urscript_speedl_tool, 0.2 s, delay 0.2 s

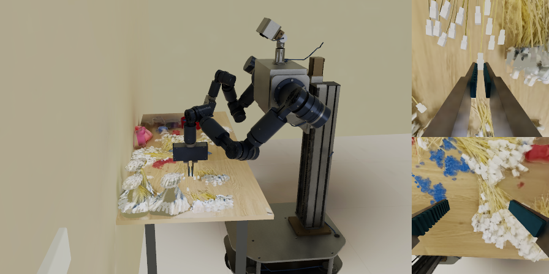R -17 727 2217, -31 95 -4, -11 1 99, 92. L -73 805 1697, -1 99 15, 100 0 9, 9. Camera 855, 0 34 94, 100 0 0

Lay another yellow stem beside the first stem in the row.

speedl(in_tool([0.000, 0.000, 0.000, 0.00, 0.00, 0.00]), a=5) # right
rq_move(1) # right
speedl(in_tool([-0.079, -0.096, 0.008, 0.18, -0.04, -0.36]), a=5) # left
rq_move(249) # left
